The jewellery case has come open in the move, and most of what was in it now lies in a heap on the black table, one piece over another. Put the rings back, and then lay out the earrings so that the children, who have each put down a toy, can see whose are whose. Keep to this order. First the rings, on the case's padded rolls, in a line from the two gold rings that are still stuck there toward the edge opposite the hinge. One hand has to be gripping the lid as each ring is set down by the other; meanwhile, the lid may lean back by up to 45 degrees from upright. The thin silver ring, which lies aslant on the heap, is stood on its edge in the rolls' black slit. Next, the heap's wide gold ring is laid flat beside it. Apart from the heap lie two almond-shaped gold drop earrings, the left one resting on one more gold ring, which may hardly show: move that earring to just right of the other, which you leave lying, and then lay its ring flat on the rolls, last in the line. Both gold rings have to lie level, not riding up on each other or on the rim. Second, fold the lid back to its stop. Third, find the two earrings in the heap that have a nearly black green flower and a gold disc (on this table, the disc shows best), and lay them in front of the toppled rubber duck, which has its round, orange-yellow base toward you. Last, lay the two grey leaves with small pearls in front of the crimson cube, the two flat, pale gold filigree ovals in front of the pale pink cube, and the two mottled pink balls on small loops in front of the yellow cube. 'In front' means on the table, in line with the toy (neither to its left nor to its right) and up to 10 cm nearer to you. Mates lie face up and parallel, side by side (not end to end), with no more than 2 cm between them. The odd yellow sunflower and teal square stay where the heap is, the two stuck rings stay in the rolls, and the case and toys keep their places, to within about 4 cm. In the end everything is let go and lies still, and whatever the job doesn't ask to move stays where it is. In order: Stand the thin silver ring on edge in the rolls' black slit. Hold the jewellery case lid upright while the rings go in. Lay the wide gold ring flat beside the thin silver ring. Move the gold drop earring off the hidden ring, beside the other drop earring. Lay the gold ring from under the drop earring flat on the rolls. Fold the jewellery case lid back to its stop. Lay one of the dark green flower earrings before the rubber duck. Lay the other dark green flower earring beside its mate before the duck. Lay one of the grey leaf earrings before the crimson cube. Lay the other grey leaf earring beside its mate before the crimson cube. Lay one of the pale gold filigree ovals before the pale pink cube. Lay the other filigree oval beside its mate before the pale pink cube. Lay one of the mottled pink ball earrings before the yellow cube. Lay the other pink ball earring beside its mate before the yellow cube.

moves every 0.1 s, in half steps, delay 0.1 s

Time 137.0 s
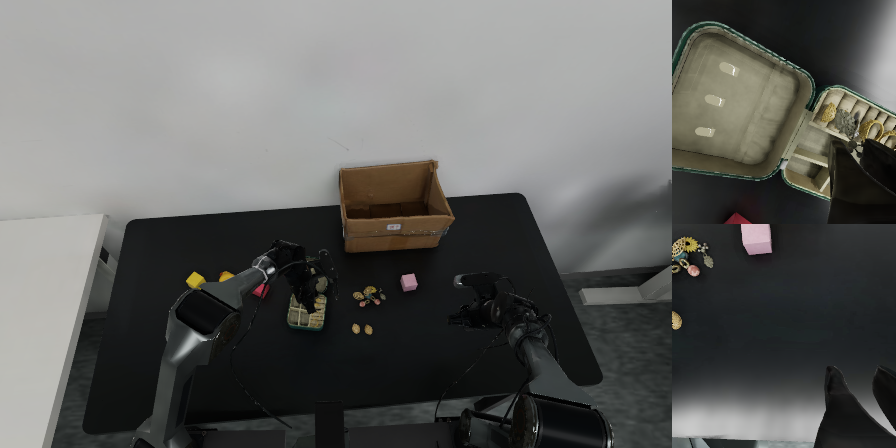C556 R575730338497596529599500512026 L480752358517598497531492405015

R451520532500488502500 L426494503504534494500
R438524541502488504500 L426494503504534494500
R430528545502486504500 L424496503504534494500
R428528547502488504500 L424502503504534492500
